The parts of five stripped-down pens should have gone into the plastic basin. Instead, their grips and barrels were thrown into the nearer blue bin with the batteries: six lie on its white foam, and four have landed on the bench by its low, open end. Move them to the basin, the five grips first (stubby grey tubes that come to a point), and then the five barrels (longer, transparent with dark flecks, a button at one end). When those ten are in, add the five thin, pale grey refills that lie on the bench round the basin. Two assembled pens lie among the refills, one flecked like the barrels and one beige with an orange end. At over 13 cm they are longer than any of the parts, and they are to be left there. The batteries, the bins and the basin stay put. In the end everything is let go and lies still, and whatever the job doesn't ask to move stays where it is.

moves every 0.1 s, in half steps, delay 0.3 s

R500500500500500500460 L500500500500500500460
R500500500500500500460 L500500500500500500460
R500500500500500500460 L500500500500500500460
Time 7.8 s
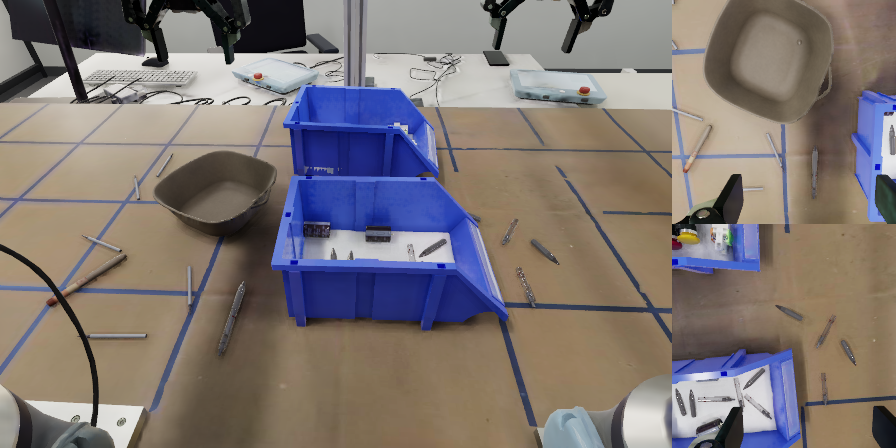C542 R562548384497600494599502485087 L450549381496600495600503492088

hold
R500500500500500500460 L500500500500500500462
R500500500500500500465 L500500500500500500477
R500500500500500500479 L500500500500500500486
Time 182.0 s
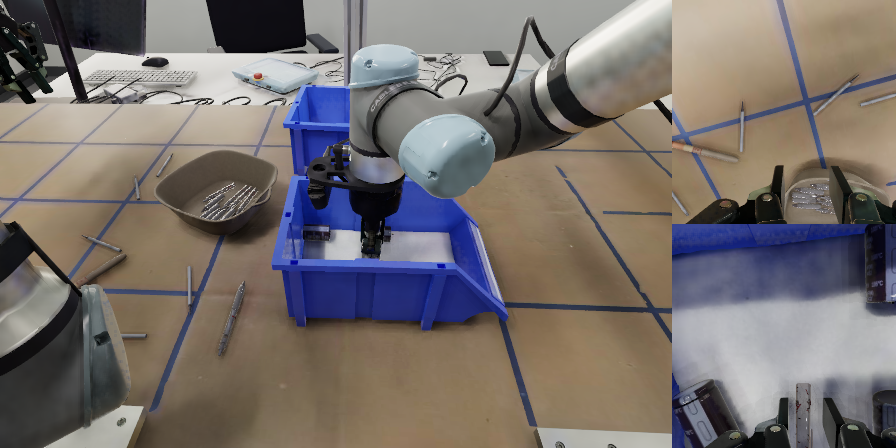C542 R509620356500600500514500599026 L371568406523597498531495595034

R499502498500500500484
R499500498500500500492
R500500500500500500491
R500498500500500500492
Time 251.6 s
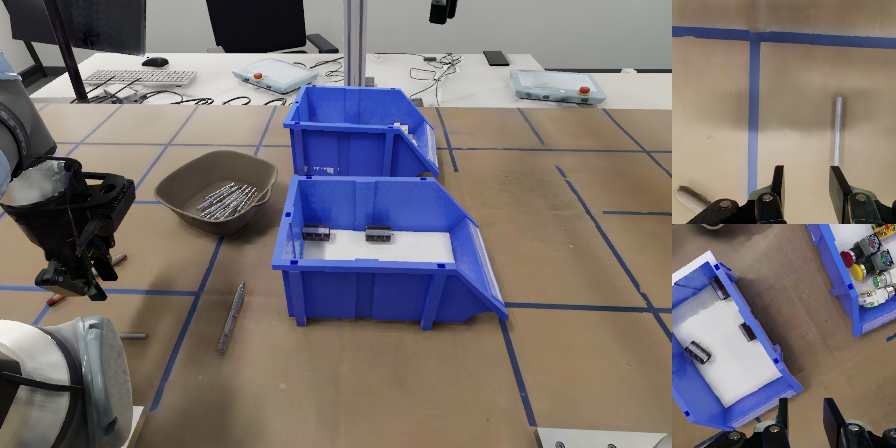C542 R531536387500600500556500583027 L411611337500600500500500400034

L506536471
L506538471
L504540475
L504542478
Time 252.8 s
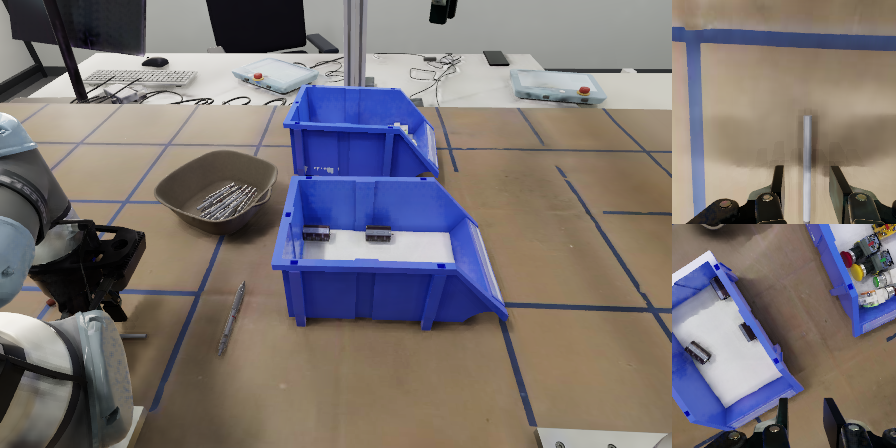C542 R531536387500600500556500583027 L413625329500600500499500400034

L500504500498502501466
L500502500498502501466
L500500500498502501466
hold
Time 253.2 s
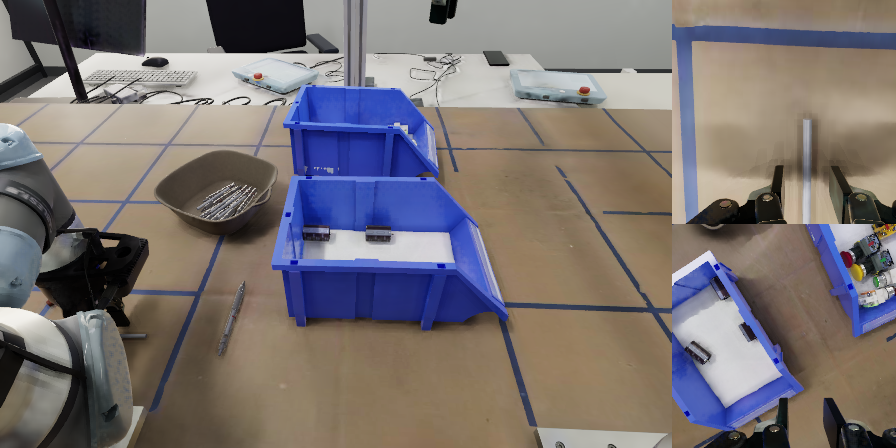C542 R531536387500600500556500583027 L413628329500600500499500400034

L500498500500500500481
L500498500500500500495
L500500500500500500495
L500500500500500500495
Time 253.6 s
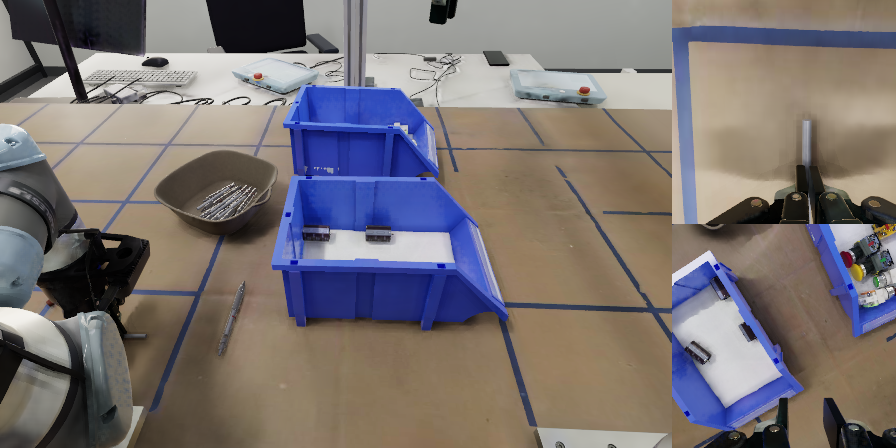C542 R531536387500600500556500583027 L413628329500600500499500400005

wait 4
L500488500
L500478500
L500468500
L500460500
L501458504500494500495
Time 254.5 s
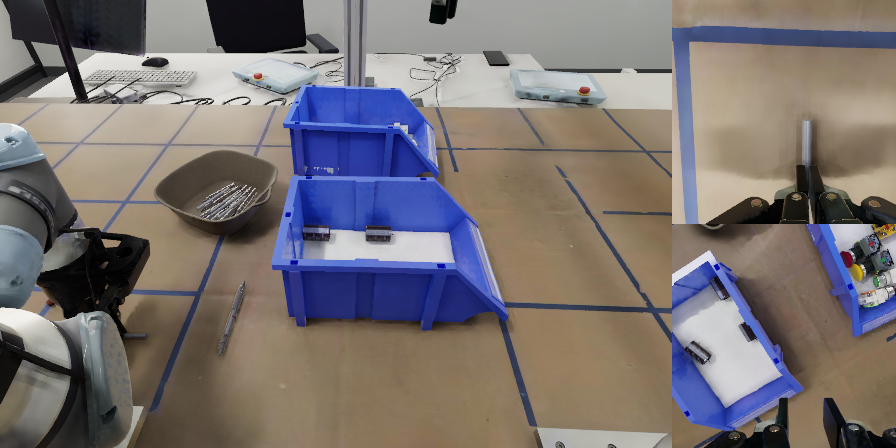C542 R531536387500600500556500583027 L413627329500600500498500400005

L503458510500488500495
L504462516500480500495
L506464523500474500495
L508468529500468500495
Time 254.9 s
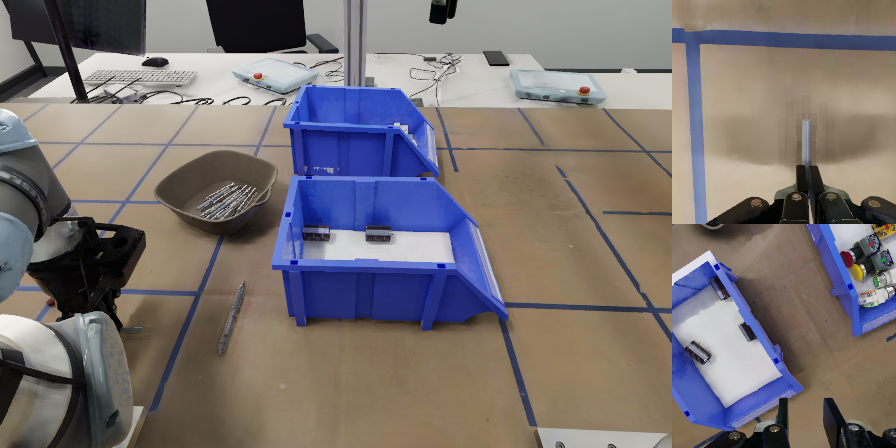C542 R531536387500600500556500583027 L413623329499600500499500400005

L508470531500466500495
L507478527499470498495
L505486521499476498495
L503490515499484498495
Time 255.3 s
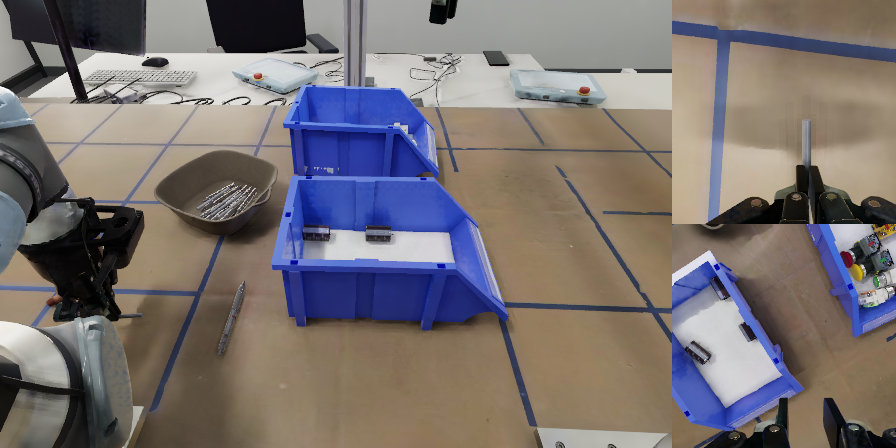C542 R531536387500600500556500583027 L413619331499600500509500400005

L503494510500488500495
L503496508500490500495
L503496508500492500495
L503496508500492500495
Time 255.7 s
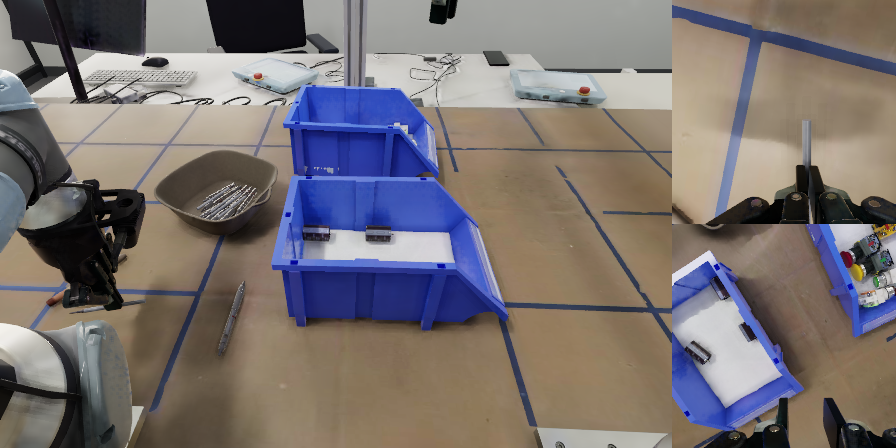C542 R531536387500600500556500583027 L414616334500600500520500402005

L501496509500492500495
L501496509500492500495
L501496509500492500495
L502496506500492500495
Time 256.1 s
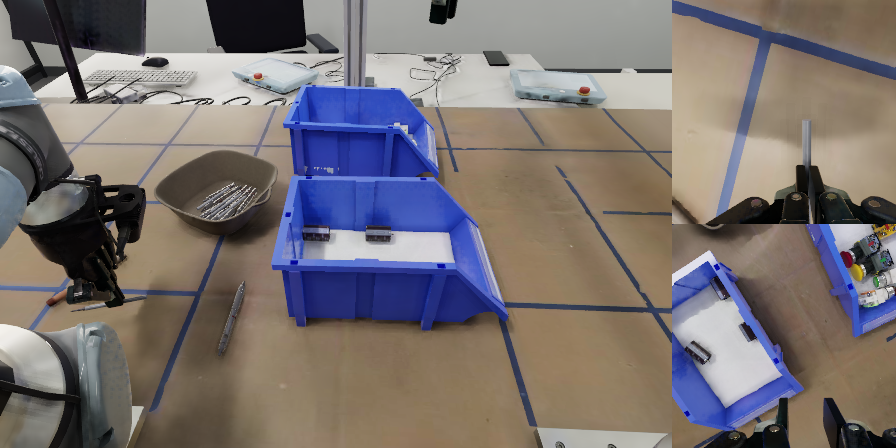C542 R531536387500600500556500583027 L414616335500600500524500403005

L501498504
hold
hold
hold
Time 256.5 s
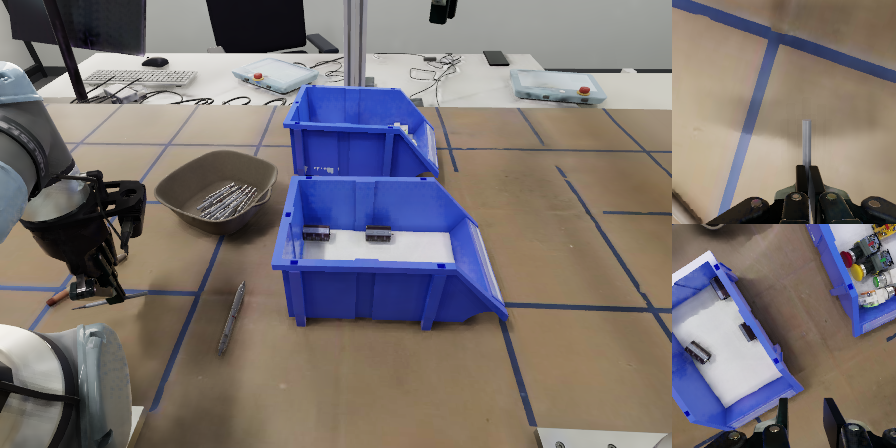C542 R531536387500600500556500583027 L414615336500600500527500404005

hold
L501494509
L502480533500494500495
L506460570500486500495
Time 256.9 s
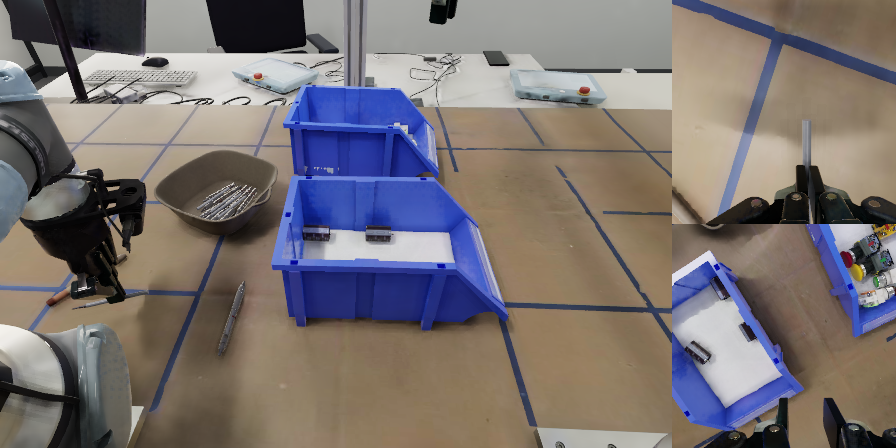C542 R531536387500600500556500583027 L414615336500600500528500404005

L513440614500476500495
L525424654500468500495
L541416690500460500495
L558416714500456500495
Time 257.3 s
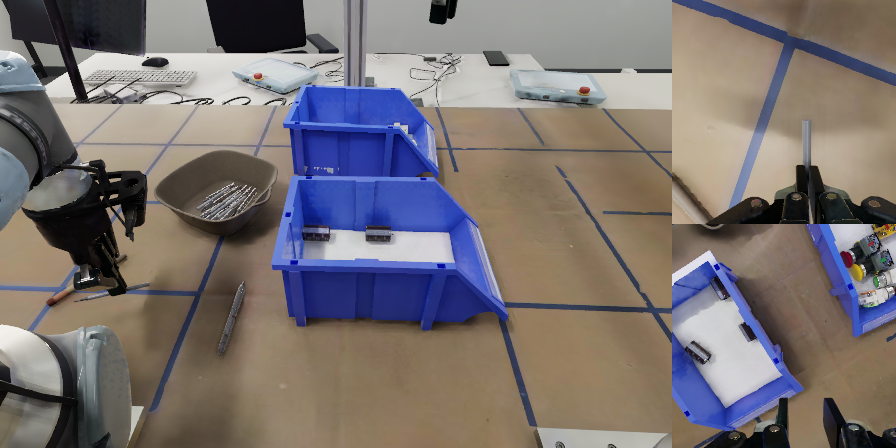C542 R531536387500600500556500583027 L414613340500600500531500405005

L577426726500452500495
L591440723499454498495
L599456705499456498495
L595470673499464498495
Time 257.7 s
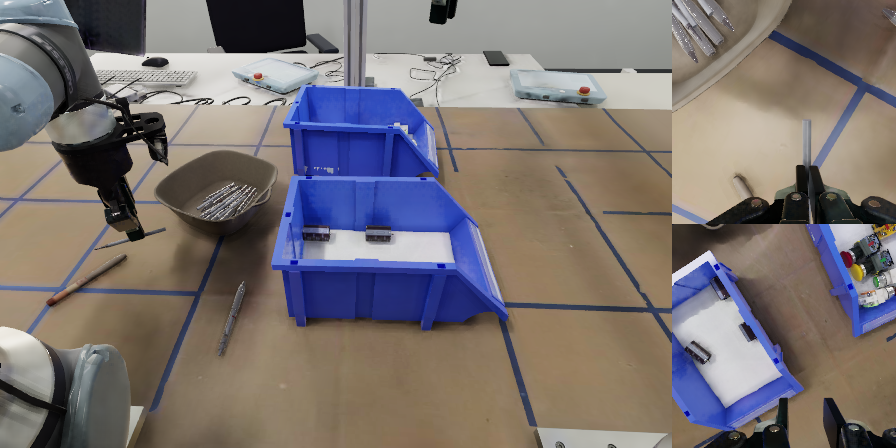C542 R531536387500600500556500583027 L418603361500600500545500411005

L578482629500472500495
L555490583500482500495
L534496547500490500495
L518498524
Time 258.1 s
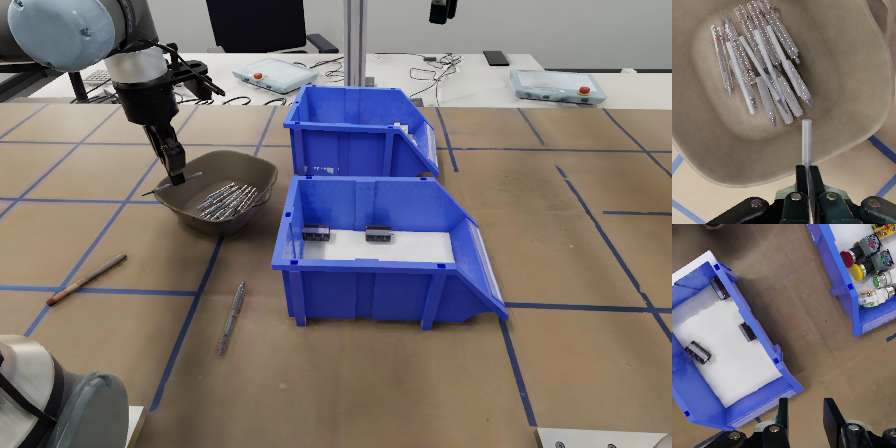C542 R531536387500600500556500583027 L429597386500600500560500420005

L507500510
L502500503
hold
hold
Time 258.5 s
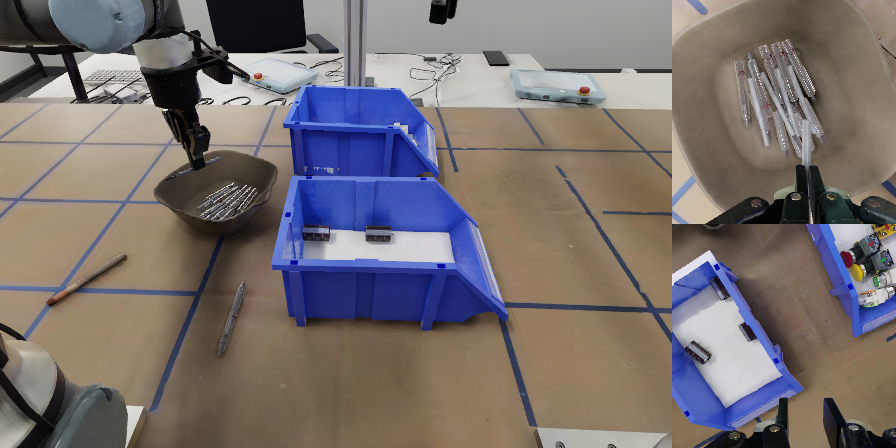C542 R531536387500600500556500583027 L434596394500600500565500424005

hold
L502514506500494500495
L506550523500480500495
L512596541500464500495
L517636554500448500495
L518656556500442500495
L517642544500448500495
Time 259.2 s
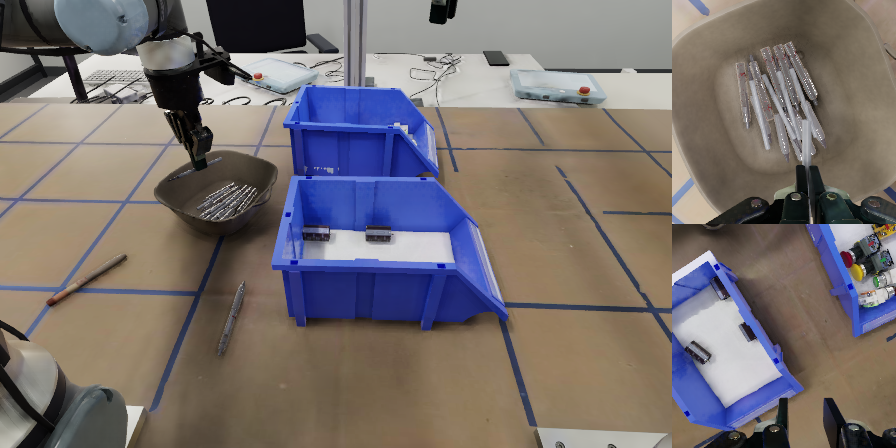C542 R531536387500600500556500583027 L435598396500600500567500426005

L512604531500462500495
L507564517500476500495
L504534509500488500495
L502516503500494500495
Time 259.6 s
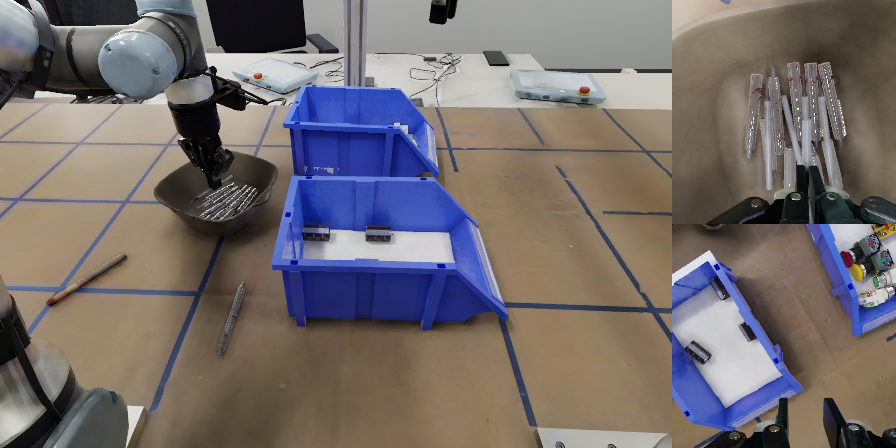C542 R531536387500600500556500583027 L437614402500600500582500442005

L501508502
hold
hold
hold
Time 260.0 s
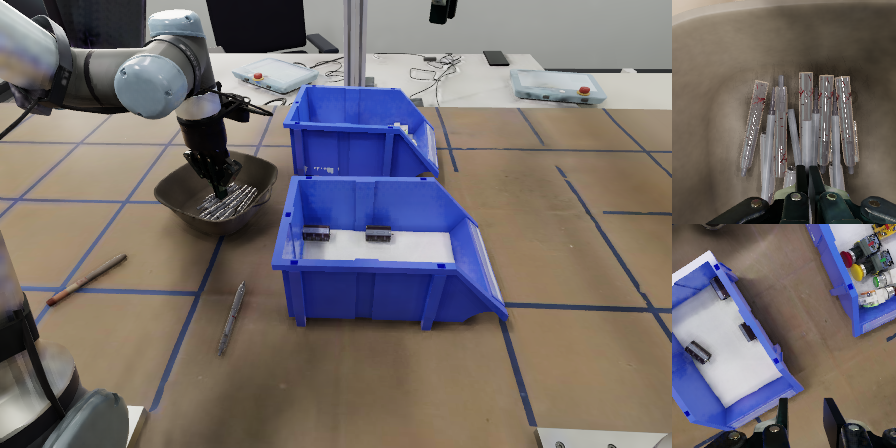C542 R531536387500600500556500583027 L437620404500600500586500449005

hold
hold
L499498498500500500523
L499498498500500500523
L500498500500500500523
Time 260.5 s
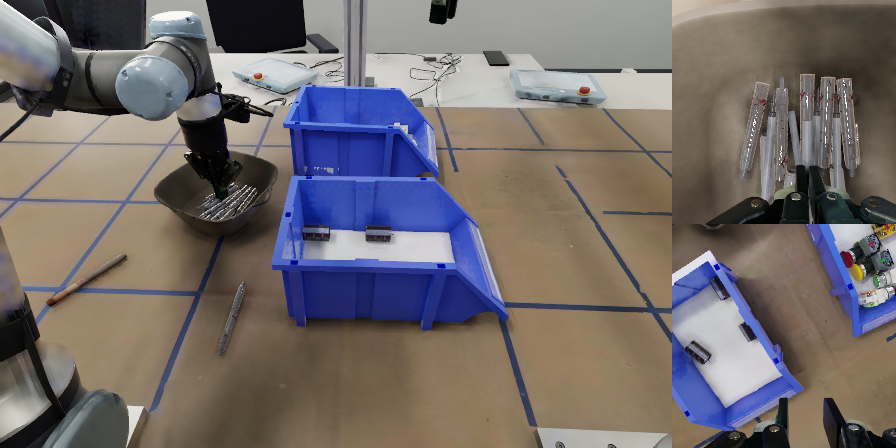C542 R531536387500600500556500583027 L437621404500600500586500449005

L500498500500500500523
L500496500500500500510
hold
hold
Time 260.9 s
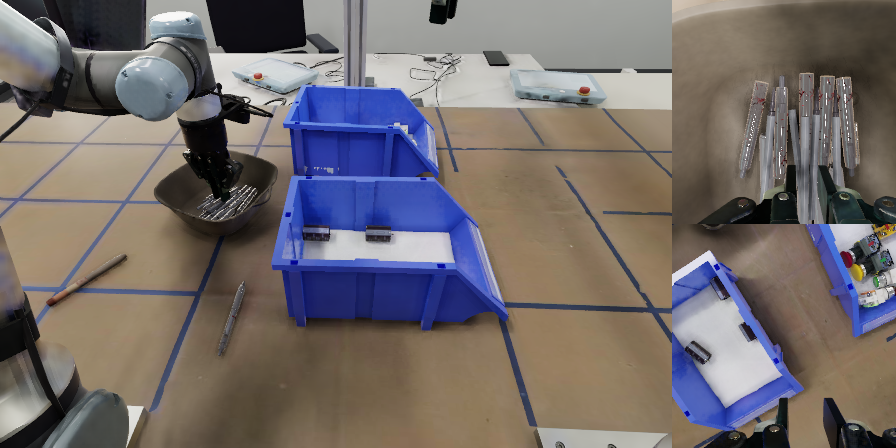C542 R531536387500600500556500583027 L437621404500600500586500449023

hold
hold
hold
hold
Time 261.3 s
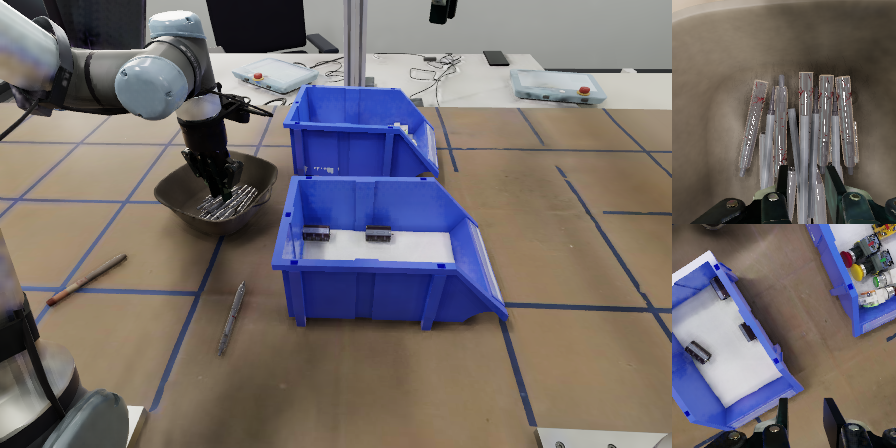C542 R531536387500600500556500583027 L437620403500600500586500449028

hold
L503480500
L510426497
L518356487
L525294472
L528266457
L525290452
L518350460
L510406473
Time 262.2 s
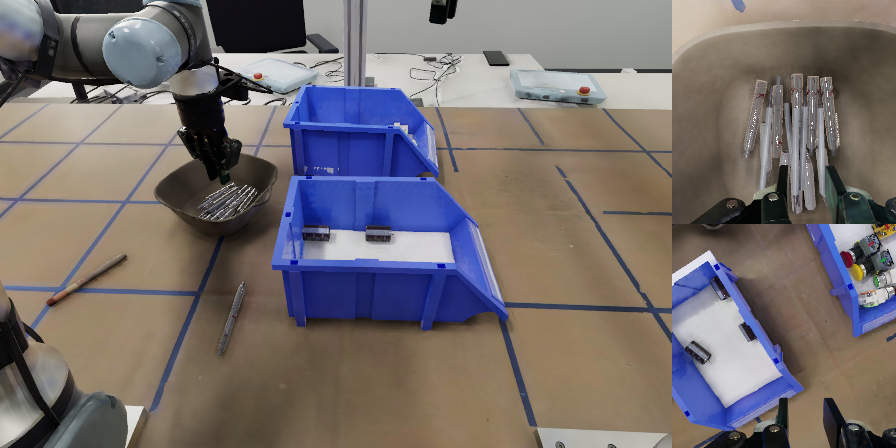C542 R531536387500600500556500583027 L439606403500600500586500449028

L506452484
L501476492
L502490496
L500496497
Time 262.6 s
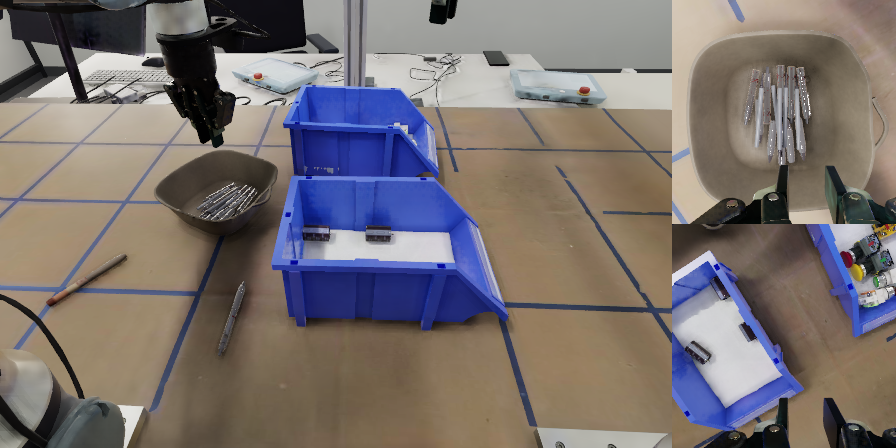C542 R531536387500600500556500583027 L441586398500600500586500449028

hold
hold
hold
hold
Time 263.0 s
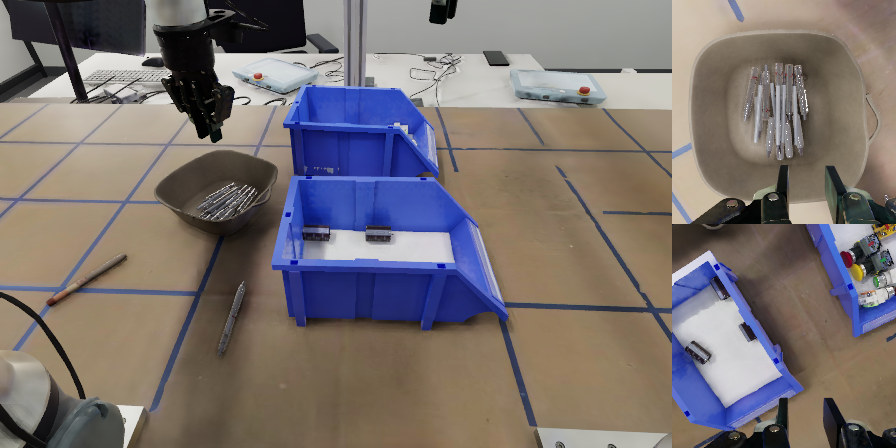C542 R531536387500600500556500583027 L442583397500600500586500449028

hold
hold
hold
hold
